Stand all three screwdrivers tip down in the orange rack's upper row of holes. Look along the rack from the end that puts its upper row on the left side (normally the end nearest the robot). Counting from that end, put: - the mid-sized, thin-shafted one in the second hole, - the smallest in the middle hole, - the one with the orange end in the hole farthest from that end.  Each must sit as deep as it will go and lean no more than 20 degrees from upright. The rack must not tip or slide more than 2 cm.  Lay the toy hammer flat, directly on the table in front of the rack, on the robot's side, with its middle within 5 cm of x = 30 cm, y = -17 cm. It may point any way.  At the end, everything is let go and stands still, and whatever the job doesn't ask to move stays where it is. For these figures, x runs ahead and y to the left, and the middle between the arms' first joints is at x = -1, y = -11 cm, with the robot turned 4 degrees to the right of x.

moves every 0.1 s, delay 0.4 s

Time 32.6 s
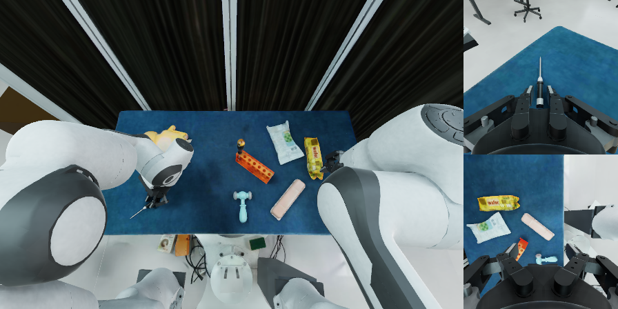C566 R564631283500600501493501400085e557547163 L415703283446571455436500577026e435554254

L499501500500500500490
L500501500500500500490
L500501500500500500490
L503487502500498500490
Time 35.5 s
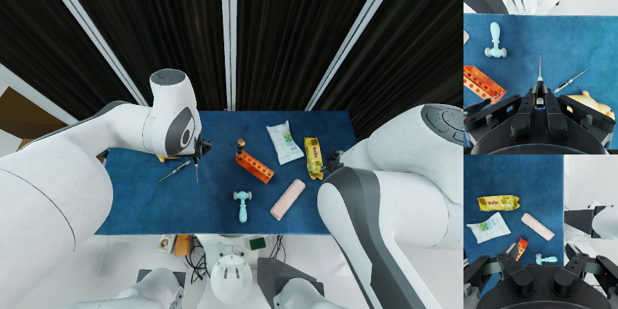C566 R564631283500600501493501400085e557547163 L468656316500599489400500496011e442540218

L524495504510492502490
L526496499509495503490
L526496505511495503490
L531496504511495503490
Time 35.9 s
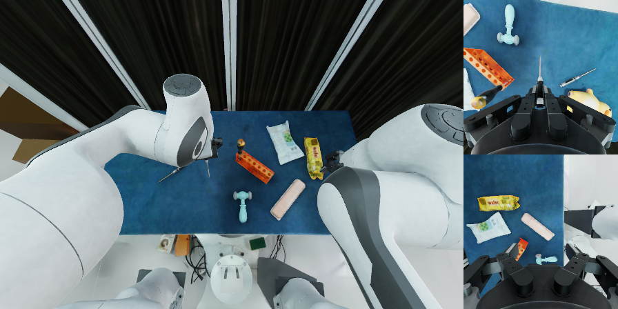C566 R564631283500600501493501400085e557547163 L478653319500600504402500483011e443540214

L533499500511497503490
L531498505512499503490
L533500504513499503490
L534502501513499504490
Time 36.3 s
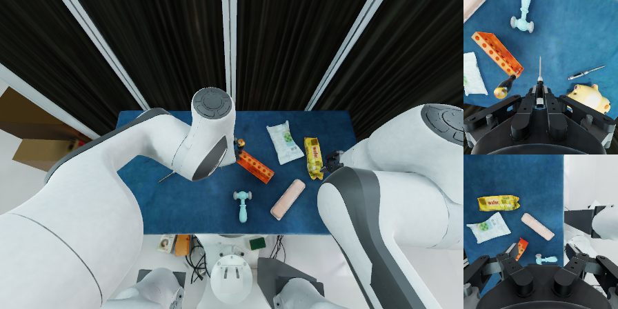C566 R564631283500600501493501400085e557547163 L488651320496598517403500475011e445540212

L533501503515499505490
L527501502512500503490
L523503500512500503490
L518503500512499503490
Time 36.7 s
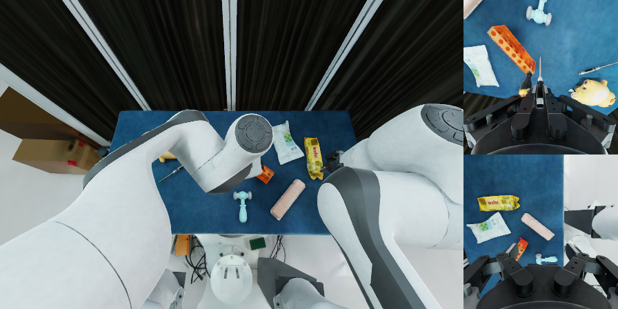C566 R564631283500600501493501400085e557547163 L503650320490593536404500473011e447540213

L522505498513499503490
L514503499506499502490
L507503502505499502490
L506505501505500501490
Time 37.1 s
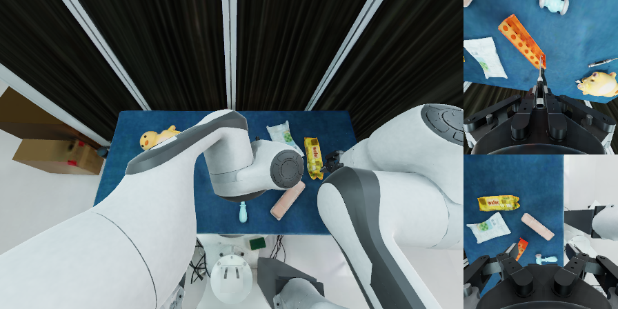C566 R564631283500600501493501400085e557547163 L513651320486586550404500473011e449541216

L510507498506500501490
L509506498504499501490
L506503501504499501490
L507504501504500501490
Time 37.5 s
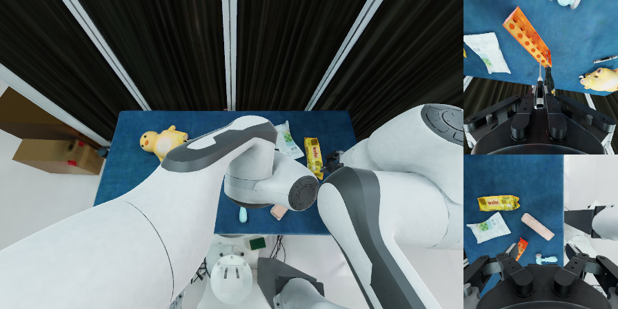C566 R564631283500600501493501400085e557547163 L519652320483578561404500473011e450542222

L506505499504500501490
L506504499504499501490
L505502500
L503501501
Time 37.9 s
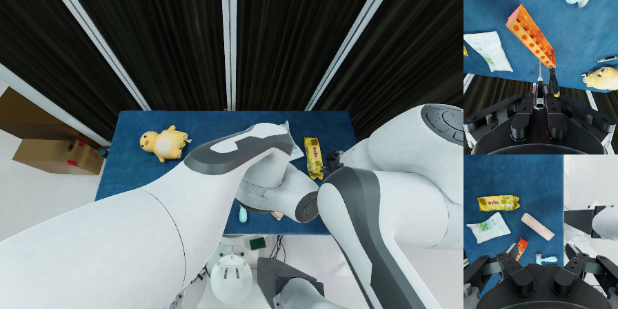C566 R564631283500600501493501400085e557547163 L521654319482574565404500472011e451543226

hold
hold
hold
hold
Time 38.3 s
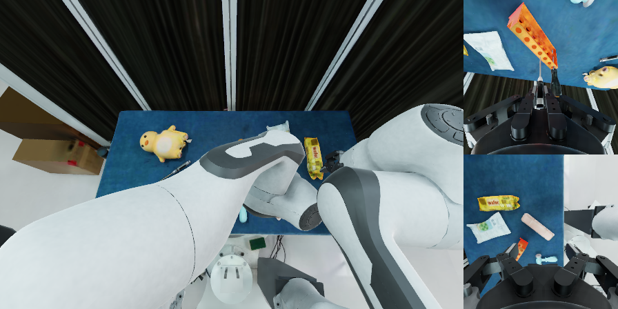C566 R564631283500600501493501400085e557547163 L523656318480570568404500472011e451544229

L500507500
L501514499
L500522499
L500525500
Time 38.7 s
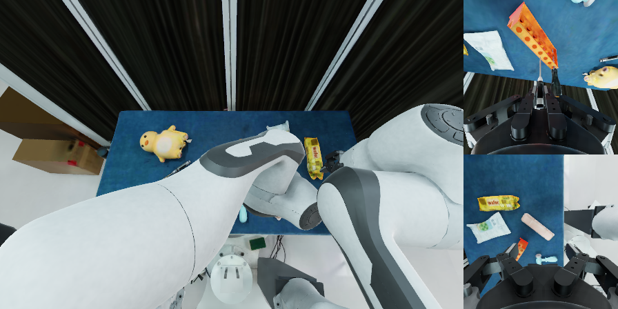C566 R564631283500600501493501400085e557547163 L524656319480570568404500472011e451544230

L500523502
L501520501
L501515501
L501507500
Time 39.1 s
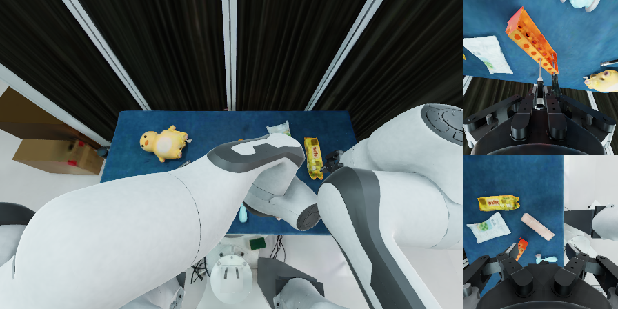C566 R564631283500600501493501400085e557547163 L524661318480570568404500472011e452545233

L501506500
L501506501
L500509500
L500508501
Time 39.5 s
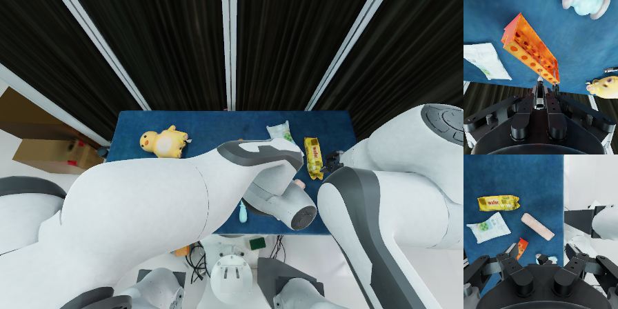C566 R564631283500600501493501400085e557547163 L523670318480570568404500472011e453549241

L500506501
L501506500
L500505500
L500502500
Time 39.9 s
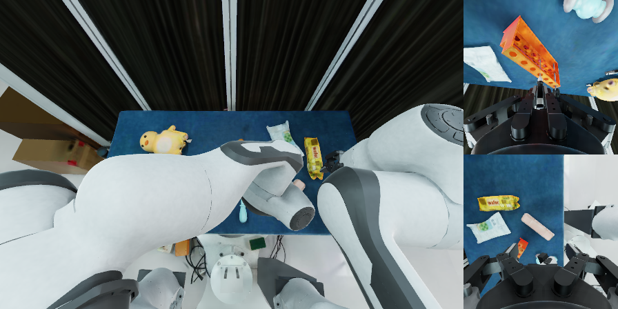C566 R564631283500600501493501400085e557547163 L524673318480570568404500472011e453550244

L500500501
L500501500500500500532
L500501500500500500532
L500501500500500500531
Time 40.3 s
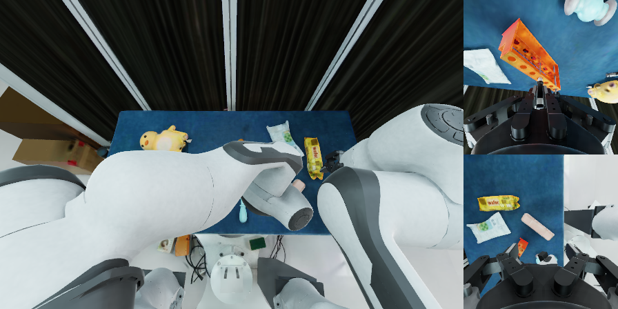C566 R564631283500600501493501400085e557547163 L524675318480570568404500472011e454551246

L500500500500500500522
L500500500500500500513
hold
hold
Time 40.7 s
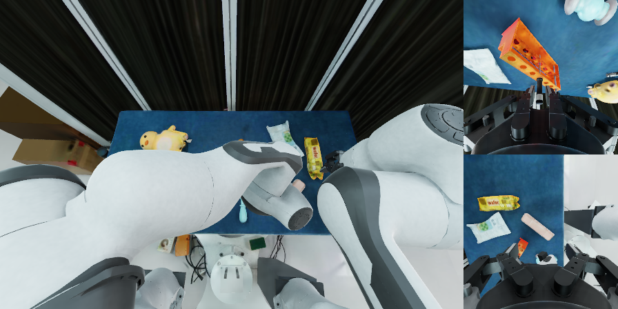C566 R564631283500600501493501400085e557547163 L524676318480570568404500472026e454551246

hold
L502490491
L503479482
L499468475492500498500
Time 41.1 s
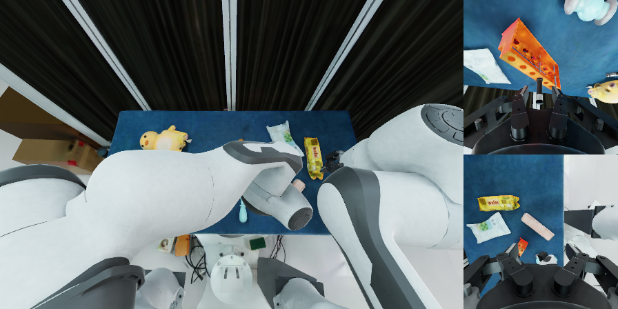C566 R564631283500600501493501400085e557547163 L524676318480570568404500472043e454551246

L493465476485500496500
L487472488480500494500
L486480492480500495500
L486489492480500495500
L484487495481500495500
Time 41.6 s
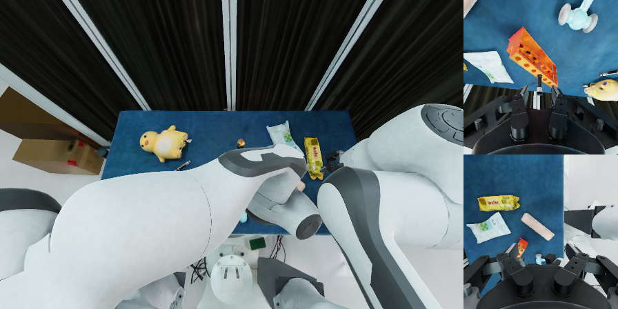C566 R564631283500600501493501400085e557547163 L525669312481572566404500472043e453547237

L481488499481501495500
L480491500480502495500
L480494503481504495500
L480495506482506495500
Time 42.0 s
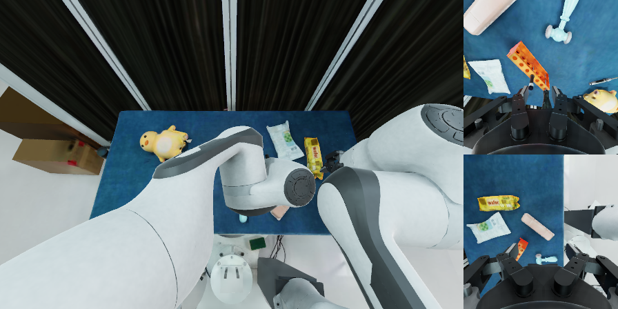C566 R564631283500600501493501400085e557547163 L520660308487589543404500472043e450541220

L480498506483509496495
L481501507484511497495
L481502508485512498500
L480503509485512498500
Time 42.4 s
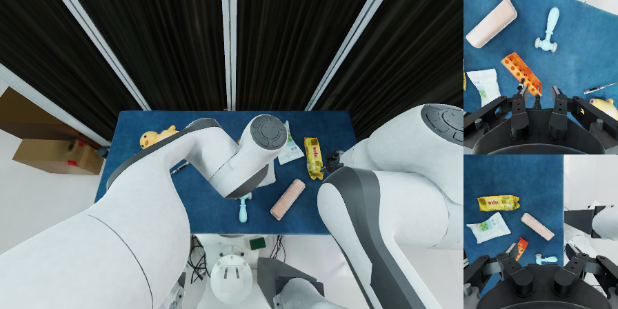C566 R564631283500600501493501400085e557547163 L512656309495598518403500474043e449541216

L480504510484512499500
L479506511484512499500
L479508512485512501500
L478508512486512501500
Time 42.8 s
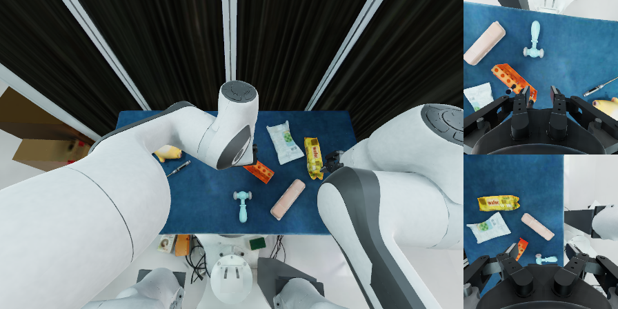C566 R564631283500600501493501400085e557547163 L502656312500600493400499492038e446542225

L478509512485512502494
L478510513485512503494
L478512514485513504495
L479513514486512504500
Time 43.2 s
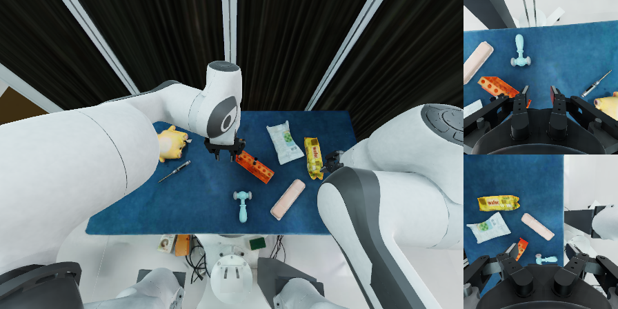C566 R564631283500600501493501400085e557547163 L492660316497596471400500510038e443547240

L479513513486512505500
L478514513487512505500
L478517514488513505500
L476518515489515505500
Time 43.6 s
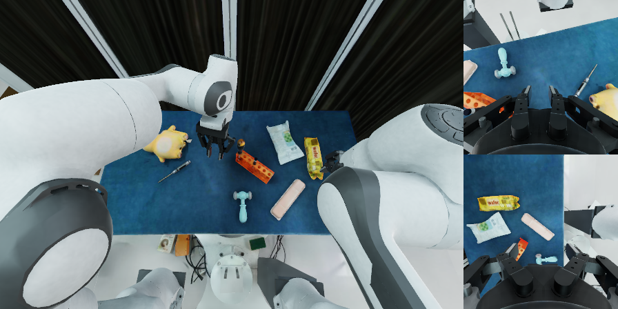C566 R564631283500600501493501400085e557547163 L484664320488588455403500526032e440555255

L475520515492515504500
L477522515496515503500
L483516510499511501500
L484516509500512500500
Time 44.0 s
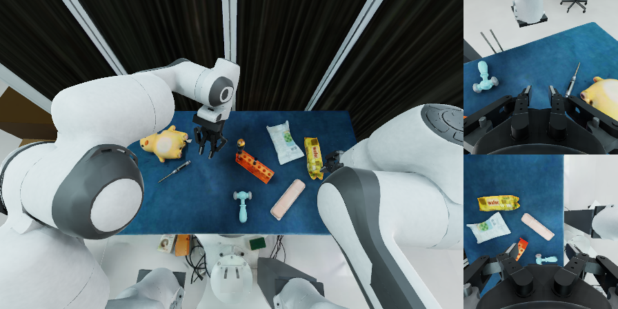C566 R564631283500600501493501400085e557547163 L473672325470576442411500545031e442569270

L484518508500514499500
L484519507500512500500
L489517503500508500500
L491512503500507500500
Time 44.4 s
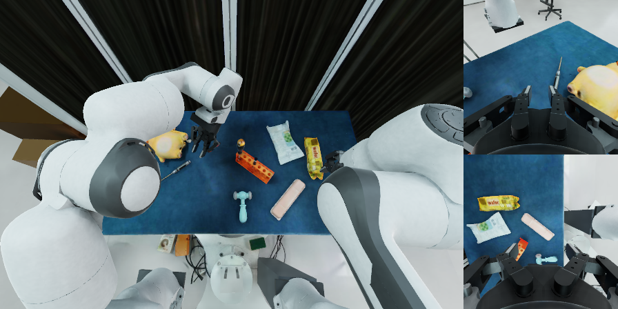C566 R564631283500600501493501400085e557547163 L465680330457571444420499560031e444577275

L494511501500506499500
L495510500500504499500
L495507501501503499500
L495506501500503500500
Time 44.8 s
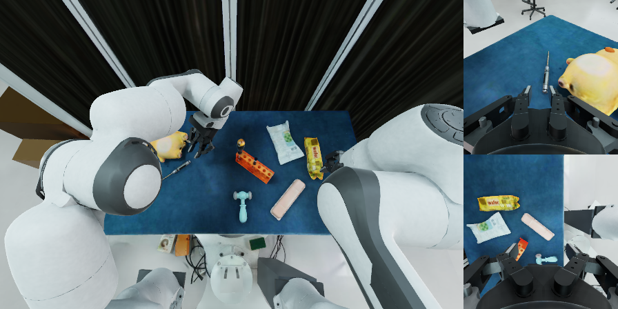C566 R564631283500600501493501400085e557547163 L458687333448570452432500573031e443578276

L496506500500503500500
L497506501500503500500
L497506501500503499500
L498504501
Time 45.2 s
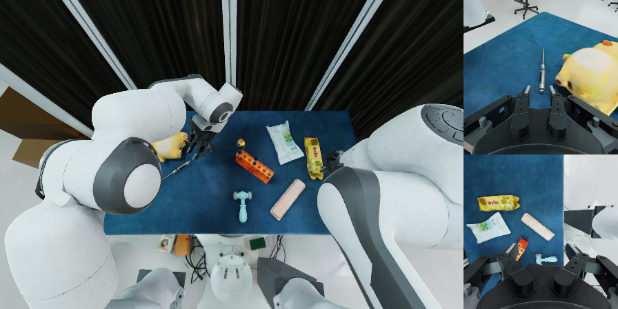C566 R564631283500600501493501400085e557547163 L456691333446571455436500577031e443578276

hold
Le494501501
Le494501501
hold
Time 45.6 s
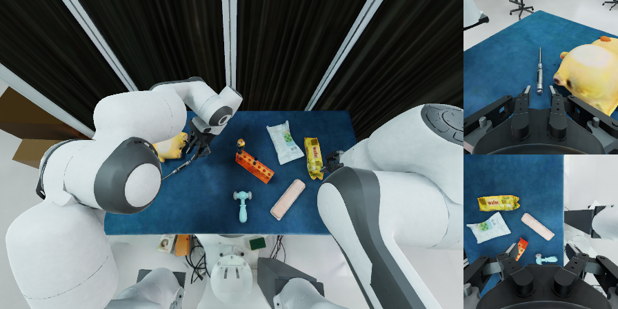C566 R564631283500600501493501400085e557547163 L455693333443570457439500580031e443579276

hold
hold
hold
hold
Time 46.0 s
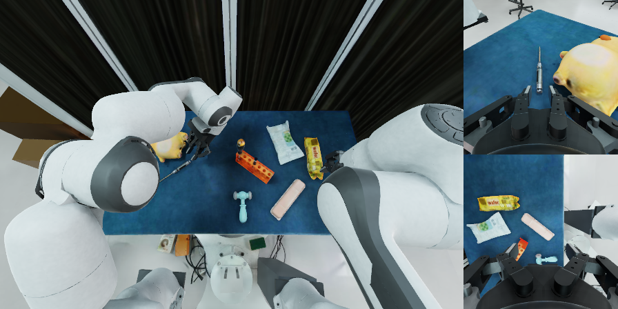C566 R564631283500600501493501400085e557547163 L454694333444571457440500580031e442579277

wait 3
L496508496
L493514493
L491518492501499500500
L495510496
L496505497
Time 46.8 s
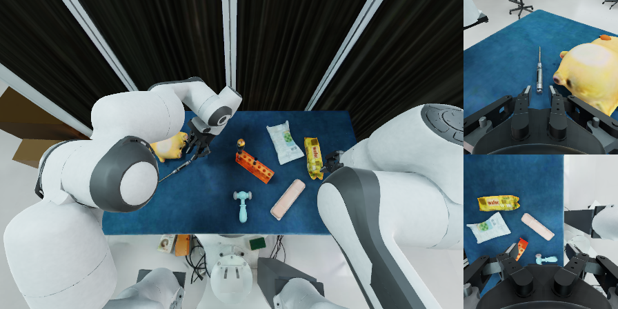C566 R564631283500600501493501400085e557547163 L454694333444571457440500580031e441579277

L496504497
L495507495
L494507496
L495505497
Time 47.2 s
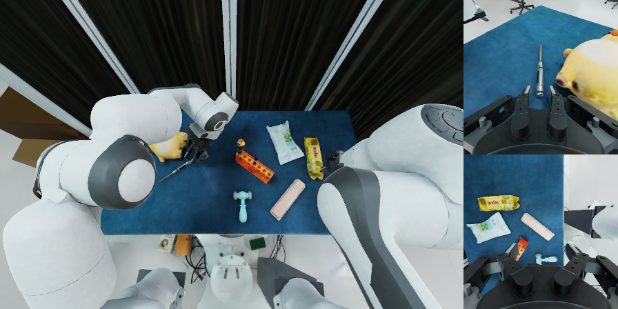C566 R564631283500600501493501400085e557547163 L452699331444571457439500579031e440580277

L496505497
L496504497
L497503498500500500494e494501501
L498501499500500500494e494501501
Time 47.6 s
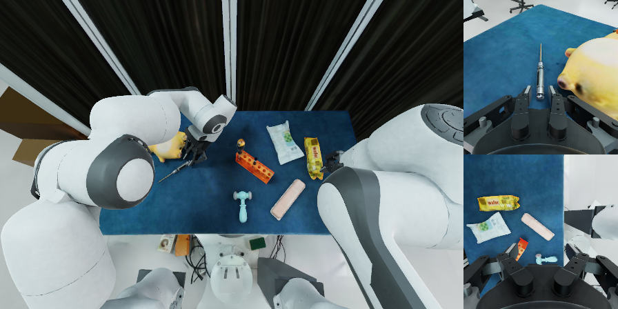C566 R564631283500600501493501400085e557547163 L450701329444571457439500579031e439580277

L499501500500500500471
L500501500500500500475
L501500500500500500479
L501500500500500500486
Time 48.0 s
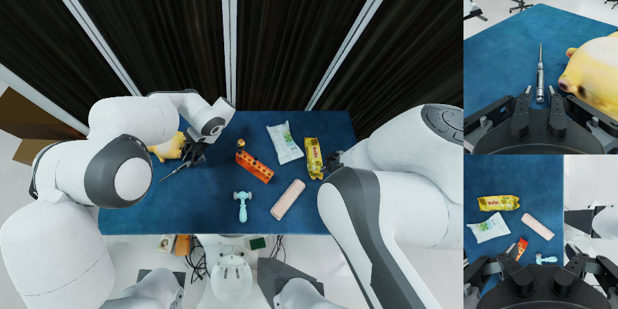C566 R564631283500600501493501400085e557547163 L449703328444571457439500579027e438580278

L500500499500500500486
L500500499500500500486
L502486500501500499490
L504473500502499498490
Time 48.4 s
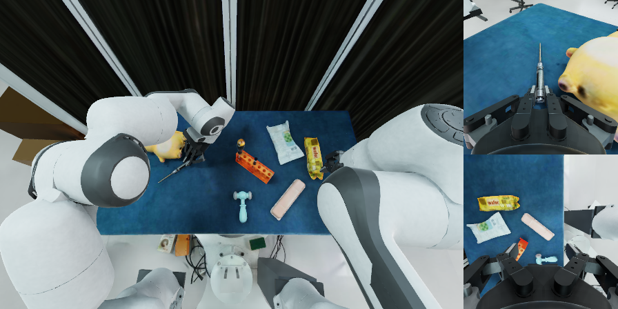C566 R564631283500600501493501400085e557547163 L449703328444571457439500579015e437580277

L510454501504498495490
L514446501505497493490
L520446501507496490490
L522449501509496488490
L524453500510496488490
L526453498510495488490
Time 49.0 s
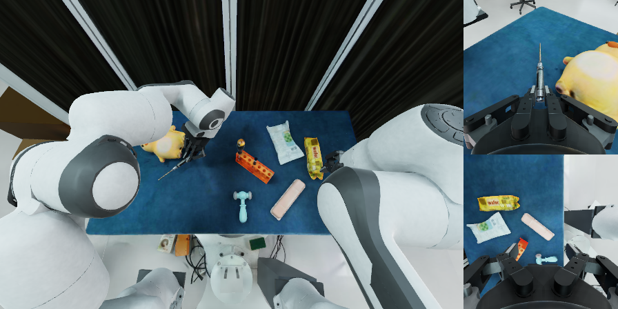C566 R564631283500600501493501400085e557547163 L452690329448575459437499578015e436572272

L531455498510495488490
L533456498511496488490
L534459497511496489490
L537460496511495488490
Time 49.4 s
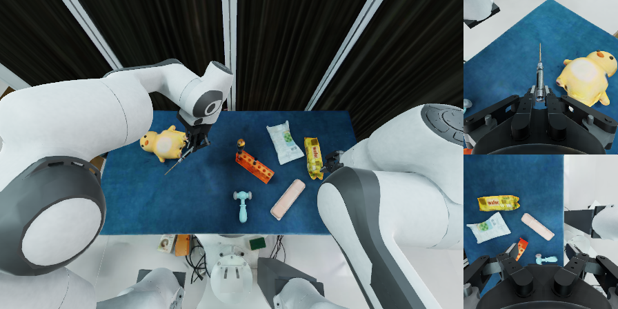C566 R564631283500600501493501400085e557547163 L461669331463587467432499574015e435558259

L540462495512494488490
L540464495513494488490
L542468492514495488490
L543470491514495488490
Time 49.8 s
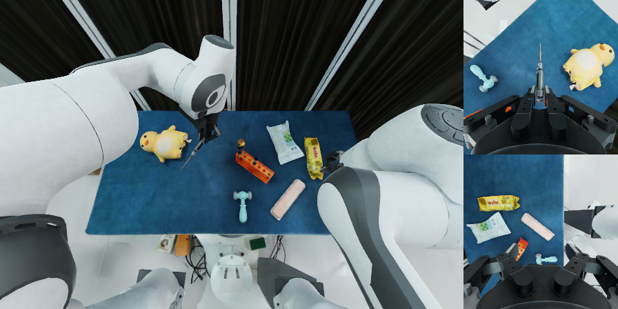C566 R564631283500600501493501400085e557547163 L476650331480596480428499569015e438548243

L537478491513495490490
L532484491512495491490
L525489494510496492490
L526491492511496492490
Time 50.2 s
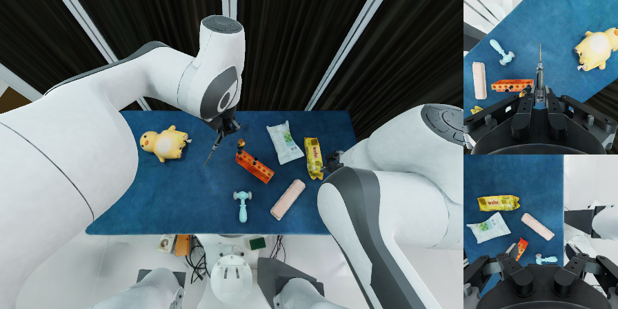C566 R564631283500600501493501400085e557547163 L494635330498600498422499563015e444542227

L529490490512495491490
L523494490510496493490
L521498488511496493490
L525499490514495491490
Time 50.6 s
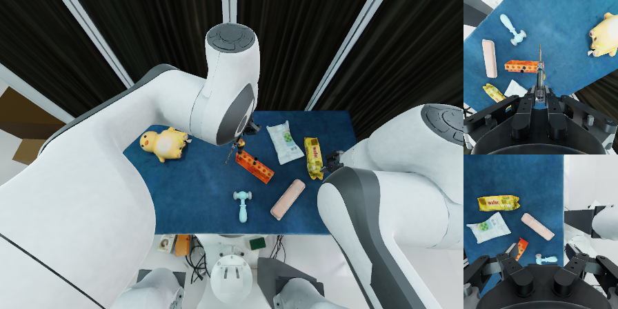C566 R564631283500600501493501400085e557547163 L507628327509598515418499558015e449540213

L529505483517494490490
L524510479517493491490
L517515482517493491490
L513518484516494492490
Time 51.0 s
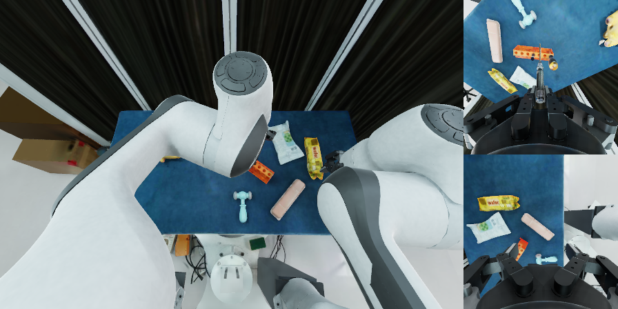C566 R564631283500600501493501400085e557547163 L518625323519593531415499553015e453541202

L506513489510496495490
L502511496506498497490
L502510500504498498490
L502515498504498498490
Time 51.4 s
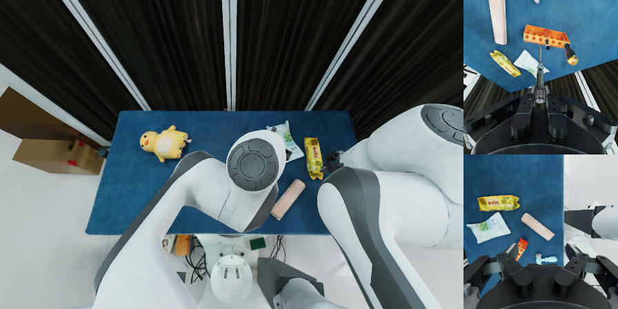C566 R564631283500600501493501400085e557547163 L528629316525582551411499546015e455543192

L501513497504499499490
L500507500503499499490
L500506501
L500507500502499499490
